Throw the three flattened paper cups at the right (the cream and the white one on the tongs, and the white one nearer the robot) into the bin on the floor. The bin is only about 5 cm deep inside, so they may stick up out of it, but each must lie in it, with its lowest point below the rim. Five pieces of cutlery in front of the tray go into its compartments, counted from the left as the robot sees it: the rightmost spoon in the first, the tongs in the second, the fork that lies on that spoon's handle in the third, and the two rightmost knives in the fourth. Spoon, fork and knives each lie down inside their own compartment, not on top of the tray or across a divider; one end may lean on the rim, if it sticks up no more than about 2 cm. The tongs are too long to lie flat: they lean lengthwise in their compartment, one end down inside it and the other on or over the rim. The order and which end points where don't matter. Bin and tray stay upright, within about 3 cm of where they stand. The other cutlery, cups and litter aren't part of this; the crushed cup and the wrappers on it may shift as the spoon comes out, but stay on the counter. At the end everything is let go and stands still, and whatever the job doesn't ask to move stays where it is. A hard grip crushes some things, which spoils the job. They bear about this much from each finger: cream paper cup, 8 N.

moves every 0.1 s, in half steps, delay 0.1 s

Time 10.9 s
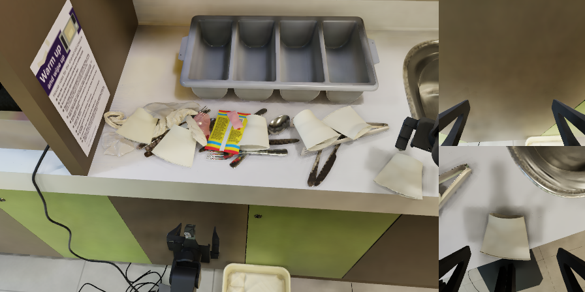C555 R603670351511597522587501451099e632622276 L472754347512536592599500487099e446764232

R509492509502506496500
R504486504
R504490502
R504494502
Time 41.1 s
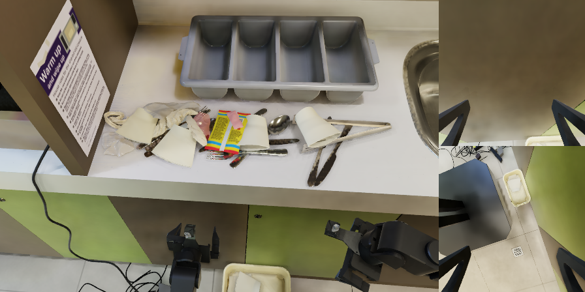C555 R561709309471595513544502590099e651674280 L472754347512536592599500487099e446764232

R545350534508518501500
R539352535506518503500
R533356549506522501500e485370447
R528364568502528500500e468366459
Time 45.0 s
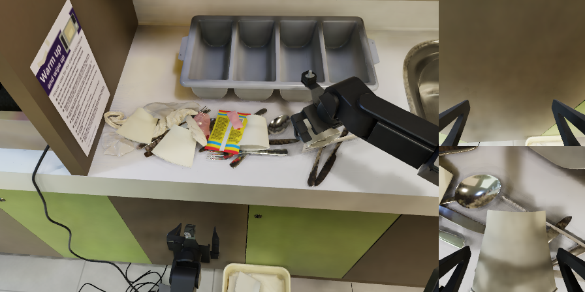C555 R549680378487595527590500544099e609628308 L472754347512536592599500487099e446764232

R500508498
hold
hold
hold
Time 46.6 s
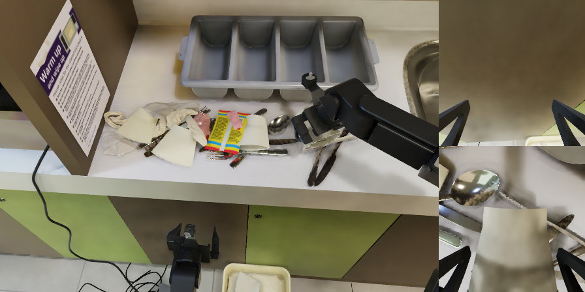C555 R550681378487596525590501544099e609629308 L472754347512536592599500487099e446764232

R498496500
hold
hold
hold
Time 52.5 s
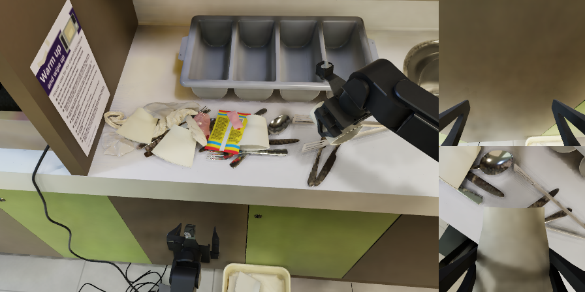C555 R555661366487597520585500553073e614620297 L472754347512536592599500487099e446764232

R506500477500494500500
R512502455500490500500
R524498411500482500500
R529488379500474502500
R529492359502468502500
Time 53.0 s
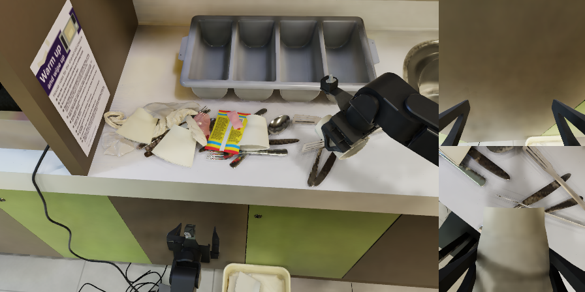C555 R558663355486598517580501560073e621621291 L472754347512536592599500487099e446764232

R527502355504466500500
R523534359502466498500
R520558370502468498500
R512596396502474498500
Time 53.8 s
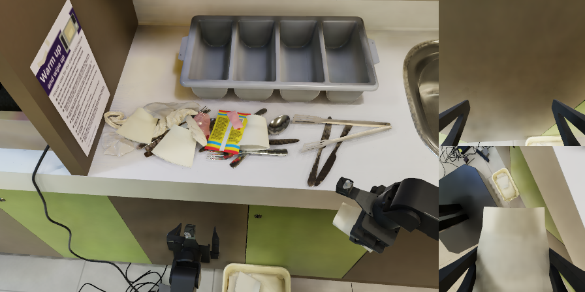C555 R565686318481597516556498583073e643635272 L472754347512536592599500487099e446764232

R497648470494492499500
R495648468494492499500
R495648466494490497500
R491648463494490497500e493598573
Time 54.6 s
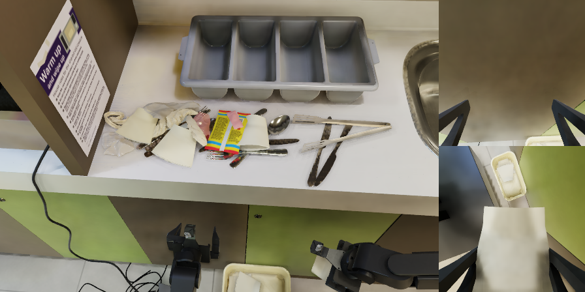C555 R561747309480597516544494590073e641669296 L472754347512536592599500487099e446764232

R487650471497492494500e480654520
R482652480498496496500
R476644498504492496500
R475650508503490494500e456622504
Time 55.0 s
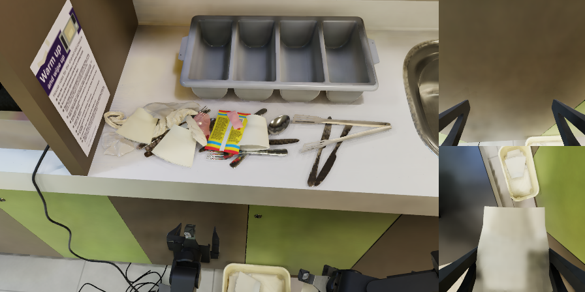C555 R556774303479597515536493593073e635694301 L472754347512536592599500487099e446764232

R479656510499490492500e461624488
R475652536502494496500
R466638569510490495500
R462632588509488493500e422572523
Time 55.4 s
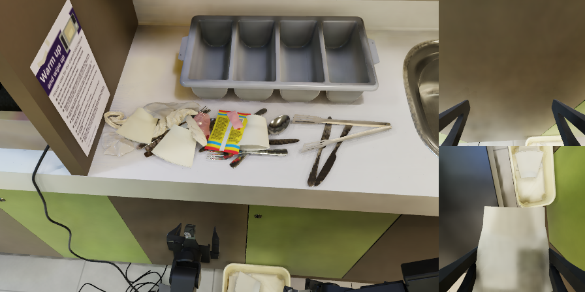C555 R550802303479597512526493596073e625715302 L472754347512536592599500487099e446764232

R465634582505488493500e421574513
R472630583506496495500
R476624587507494491500
R475620579507496493500
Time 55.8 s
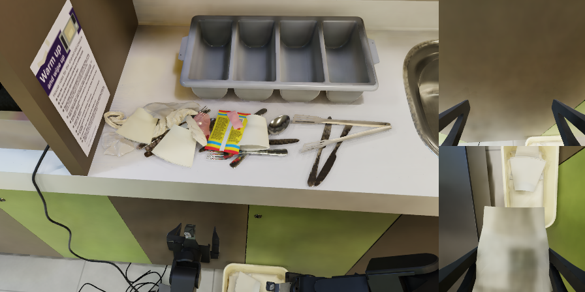C555 R540826314477597512515491599073e609728306 L472754347512536592599500487099e446764232

R480622564505498493500e401566495
R490622547501502490500e402568481
R492618545501510492500
R494588549505508493500
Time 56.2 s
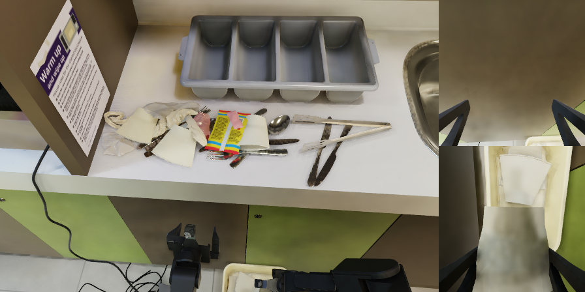C555 R533848322476597511510491599073e590738306 L472754347512536592599500487099e446764232

R502566542505506493500
R517538527503504494520
R524520516501504492520
R515506509502502496512
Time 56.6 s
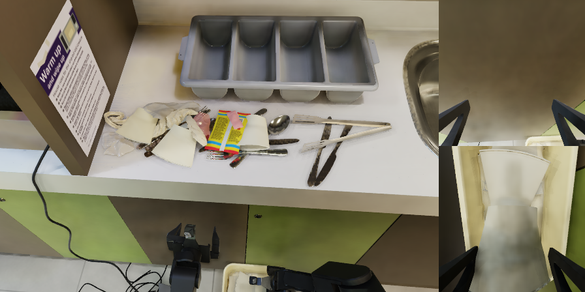C555 R531858327477596513512489599085e576744305 L472754347512536592599500487099e446764232

R509504507
R507504505
R506504503
R504504504
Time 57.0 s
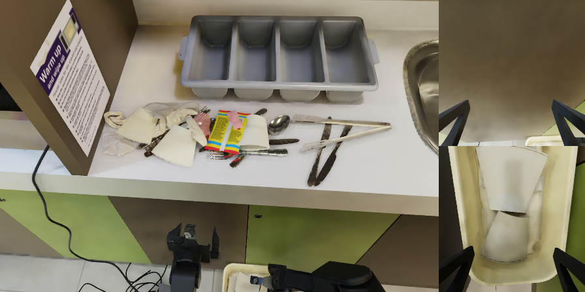C555 R532858328478597514512489599091e576744305 L472754347512536592599500487099e446764232

hold
hold
R496498498
R496498498
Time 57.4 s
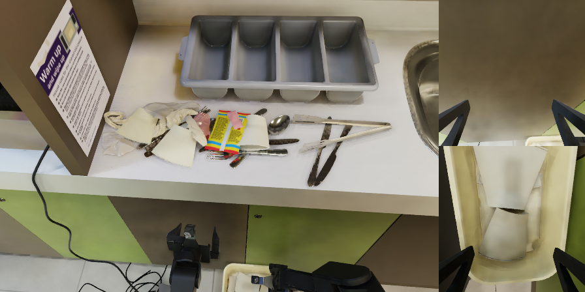C555 R533859328479597514512488599091e576744304 L472754347512536592599500487099e446764232

R496498498
hold
L501492492492506501500
L502484482486514503500
L497450470479526508500
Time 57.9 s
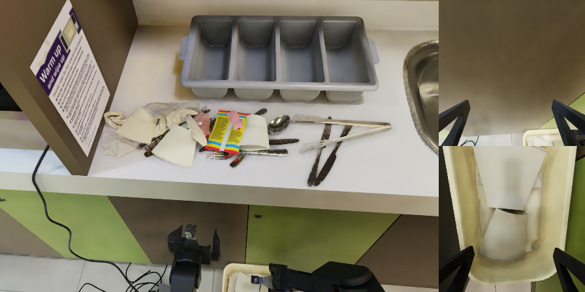C555 R532859328479597514512488599091e576744304 L473756346514541590599499486099e446764232

L490432461471534513500
L487404463476538518500
L490400461472540521500
L495378466476540524500
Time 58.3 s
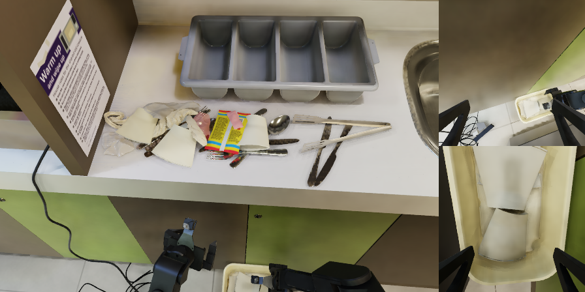C555 R532859328479597514512488599091e576744304 L474747336533567566591495459099e426755247

L497362472480540524500e260258711
L503358466485548536500
L503354466483542536500e377188668
L516346478490534525500e452232627
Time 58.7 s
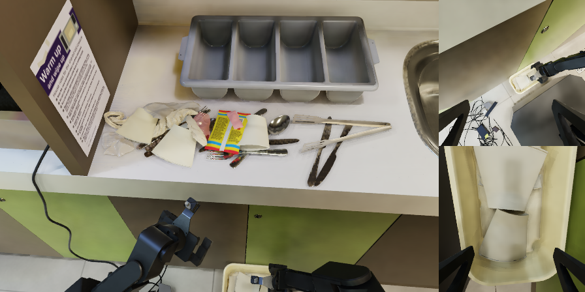C555 R532859328479597514512488599091e576744304 L474722331539582542578495437099e393719281

L523346484490528523500e486250592
L524336496496520518500e506262566
L529326505499514514500e522276544
L540322524501508508500e540300538
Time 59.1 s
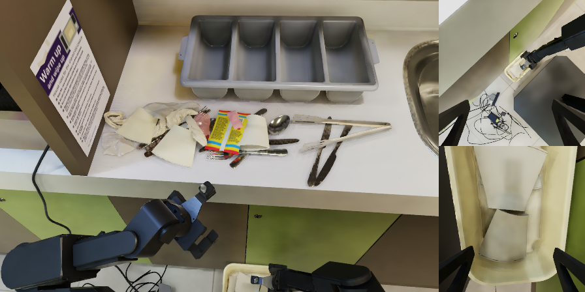C555 R532859328479597514512488599091e576744304 L480697326538588528564497423099e391680299

L557324535504508504500e555326535
L584360561508514497500
L593402576505518493500
L603454589499522490500
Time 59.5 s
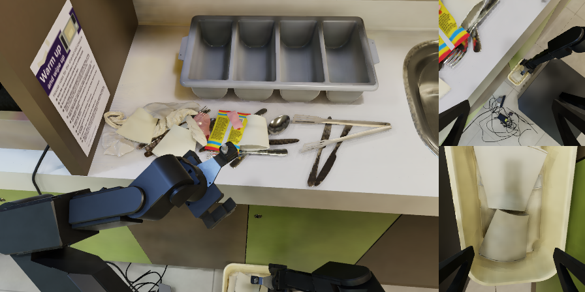C555 R532859328479597514512488599091e576744304 L493668332539588528555502417099e401652308

L610472600501524488500e583476567
L606504607495524488500e580488563
L601516611495522490500
L605516611499522486500
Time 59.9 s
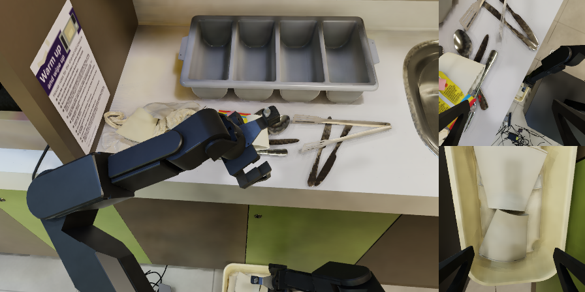C555 R532859328479597514512488599091e576744304 L514662349552583522535503407099e417648322

L607528613495522486500
L603526611493522487500e608514556
L601522613495520486500e617508549
L573520598495510492500
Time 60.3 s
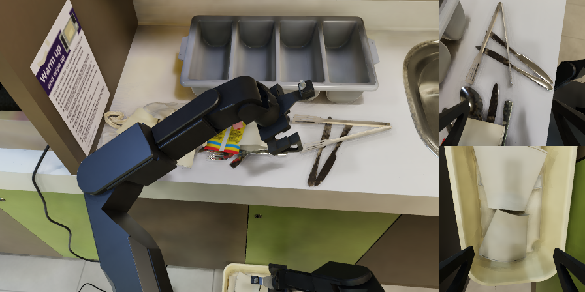C555 R532859328479597514512488599091e576744304 L533664365562577512516503401099e434651333

L558518579493504493500
L525518548494500497500
L507514528494496499500
L499510510
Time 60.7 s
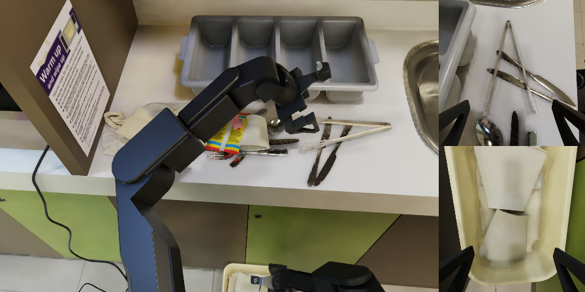C555 R532859328479597514512488599091e576744304 L545665379567574506508501400099e450652338

L499510508
L499510506
L500510504
L500510502
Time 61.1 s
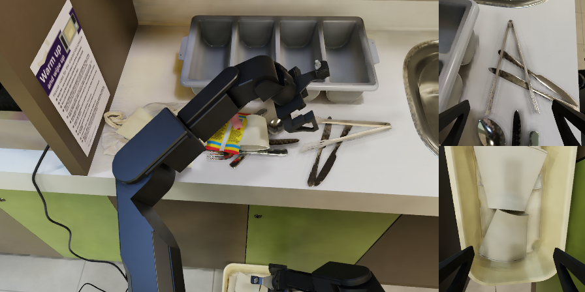C555 R532859328479597514512488599091e576744304 L545665379567574506508500400099e450652338

L500506502
hold
hold
hold
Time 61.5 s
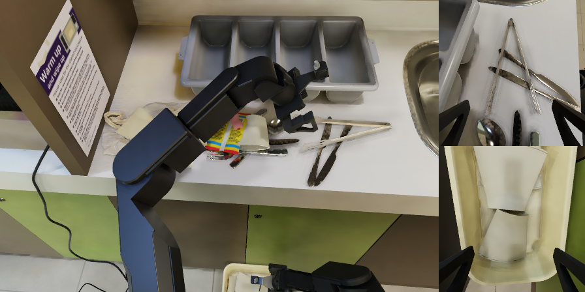C555 R532859328479597514512488599091e576744304 L545666380567574505509499400099e450653338

hold
L514514499506498499500
L524526500512496499500
L537546489516496501500
L547556482518498500500
L540558474512502501500
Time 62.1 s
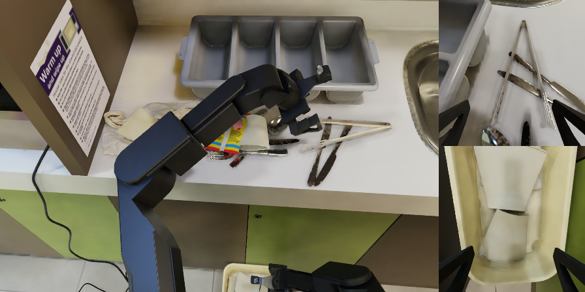C555 R532859328479597514512488599091e576744304 L548670383568572516516507402099e450654339

L530554475508504501500
L516544480504504502500
L511538485
L507532489
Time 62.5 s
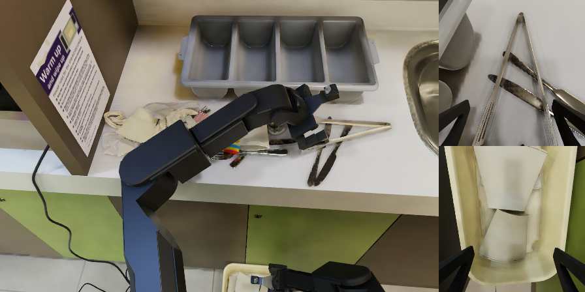C555 R532859328479597514512488599091e576744304 L554680381568570521517512402099e451659340

L505532489
L505522487502504502465
L501512490502504502465
L501504492502502502478
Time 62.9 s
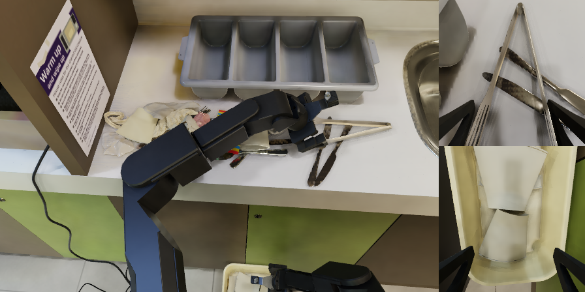C555 R532859328479597514512488599091e576744304 L554684381568570521517512402086e451662341

L499502492
L499502492
L501502492
L499502494
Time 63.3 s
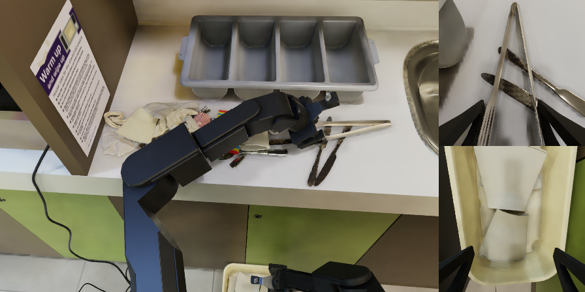C555 R532859328479597514512488599091e576744304 L555685381568570520516513402063e451662341

hold
L500492498
L500482500
L498480502
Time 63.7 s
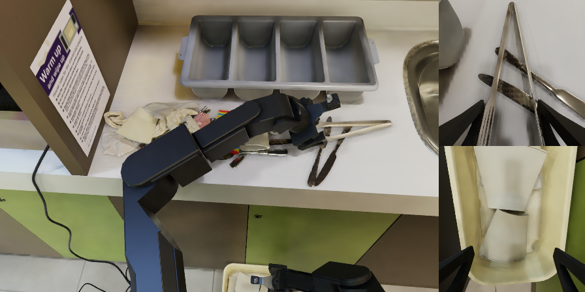C555 R532859328479597514512488599091e576744304 L555685380568570520515513402063e451662341

L498478504
L500478504500500498493
L500480504500500498493
L499482508500498498495e502502500
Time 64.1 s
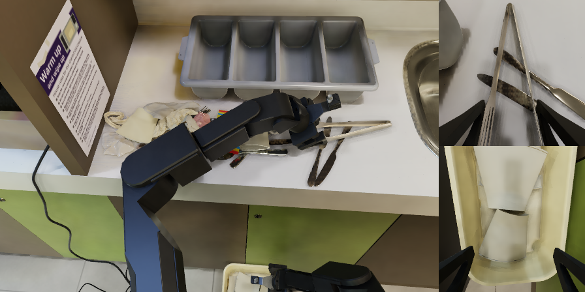C555 R532859328479597514512488599091e576744304 L555684379568571519514513402059e451661341

L499482508e502502502
L505484508
L505486506
L502490504500498498460
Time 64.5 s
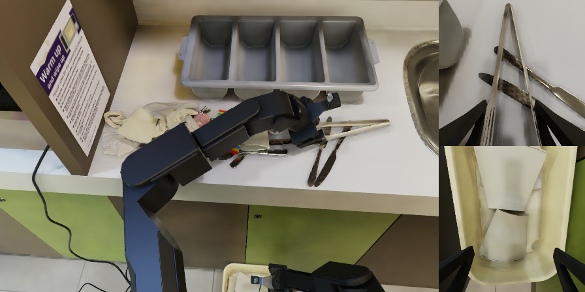C555 R532859328479597514512488599091e576744304 L554683379567572519514513402057e451661341

L500492502500498498460
L502496502500500498460
L500498500500500500477
L500498502500500500481
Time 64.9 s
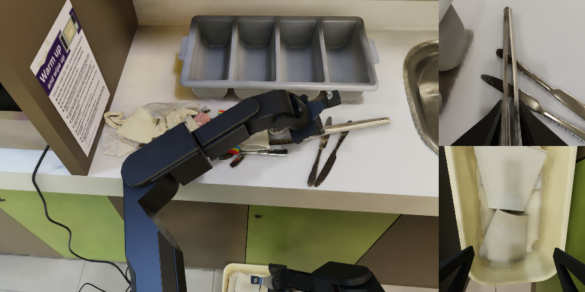C555 R532859328479597514512488599091e576744304 L555682380568571520515513402019e451661341

L500498500502500500481
L500500500500500500481
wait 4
L500480496
L499460494
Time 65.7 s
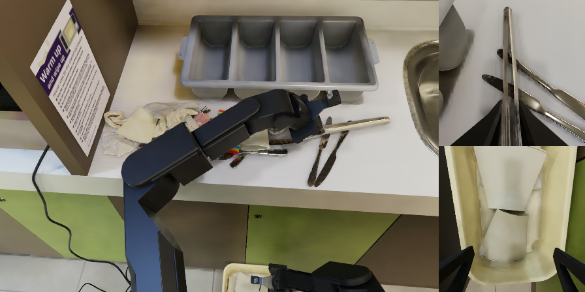C555 R532859328479597514512488599091e576744304 L555682380567571520515513402019e451660340

L491420491498496498490
L481384490498492498490
L454364498496480496490
L430366508487470495490e461442473
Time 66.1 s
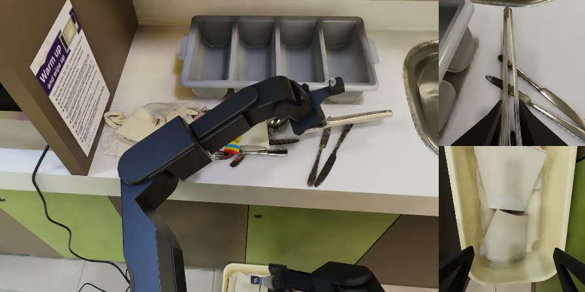C555 R532859328479597514512488599091e576744304 L552668377566573519519508402019e450654339

L416398528489456495490e453452472
L410424549493442495490
L418456548496440500490
L434474542500442504490
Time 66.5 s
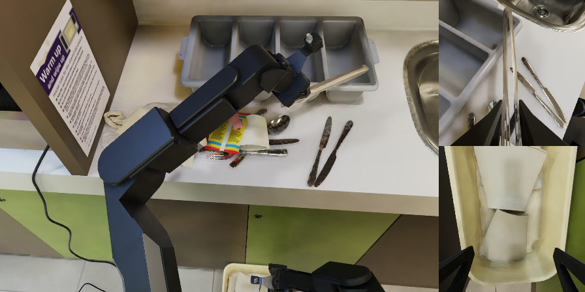C555 R532859328479597514512488599091e576744304 L538649384560573534551497414019e445644334

L442492542501444508490
L440498546499442508490e504450476
L440498550499440506490e514448477
L439496552501440506490
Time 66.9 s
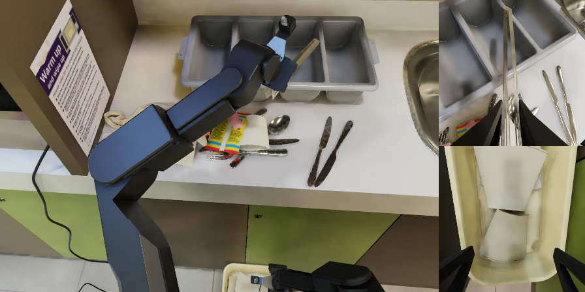C555 R532859328479597514512488599091e576744304 L526647393539575553583497444019e445637331

L441498556499440506490
L449502553497442506490
L462494544500456504490
L467492533500468502490e537466485
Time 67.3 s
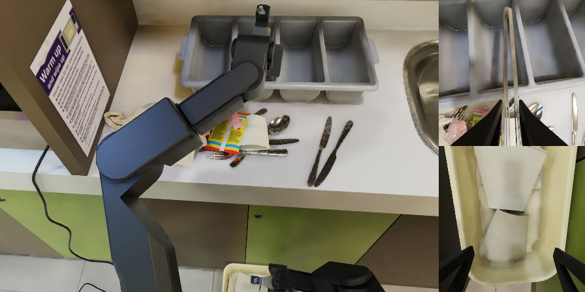C555 R532859328479597514512488599091e576744304 L516648403514578562598498480019e451631329

L474492521500480502490e521472484
L481488510503490506490
L490494505
L494496503
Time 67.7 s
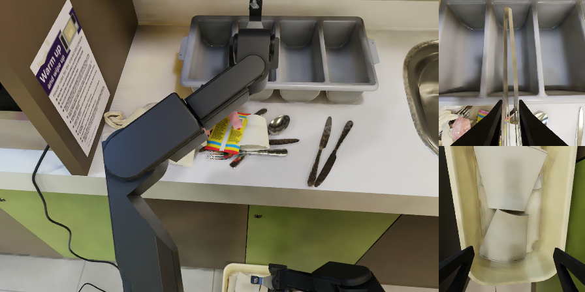C555 R532859328479597514512488599091e576744304 L513648406507578562600499491019e455627328

L494496503
L494496503
L494496503
L498496500
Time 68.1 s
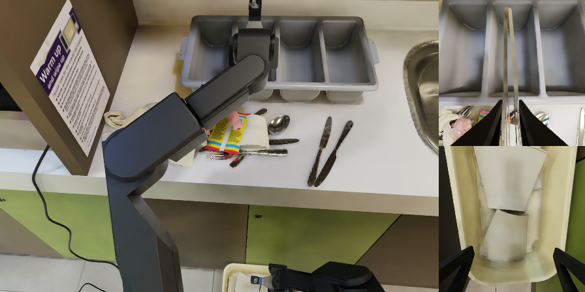C555 R532859328479597514512488599091e576744304 L512647406506578563600499492019e455627327

hold
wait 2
L501516512490500501490
L506532522480500502490
L507554537470496501490
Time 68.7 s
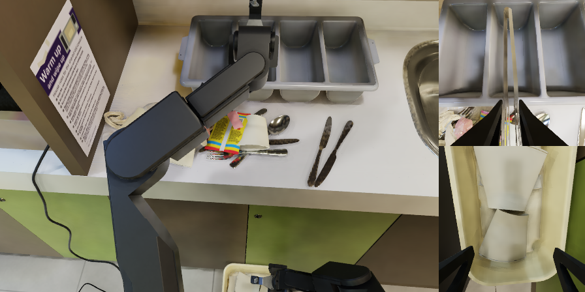C555 R532859328479597514512488599091e576744304 L513647407505579561600500491019e458627328

L509572549464496501490
L501580550466492501490e588526518
L494570543470490499490e583526512
L481540532482492504490
